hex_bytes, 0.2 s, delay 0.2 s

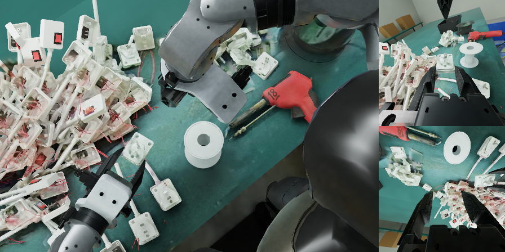R -15 599 275, -8 98 16, -63 8 -78, 55. L -97 669 180, 42 28 87, 83 28 -49, 34. Camera 770, -1 94 33, 100 1 0

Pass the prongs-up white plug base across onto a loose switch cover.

80C77883D7D985D81A5637D282679E85A7E07B7B49
